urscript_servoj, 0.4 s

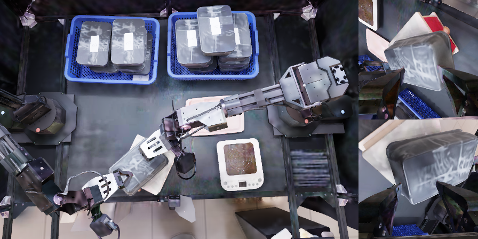R joints 11 17 -7 14 50 -119, -148 65 169, -29 43 -85, -48 70 52, 55. L joints -52 -2 16 34 67 3, -230 147 195, 16 -52 -84, -34 77 -54, 54. Camera -208 -14 952, 20 -1 -98, -3 -100 1
servoj([0.1981, 0.3009, -0.1205, 0.2484, 0.8681, -2.0789]) # right
rq_move(18) # right
servoj([-0.9080, -0.0339, 0.2781, 0.5874, 1.1674, 0.0495]) # left
rq_move(24) # left

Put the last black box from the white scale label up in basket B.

servoj([0.2124, 0.3118, -0.1597, 0.2948, 0.8421, -2.1048]) # right
rq_move(26) # right
servoj([-0.8807, -0.0040, 0.3229, 0.6353, 1.1585, 0.0249]) # left
rq_move(29) # left
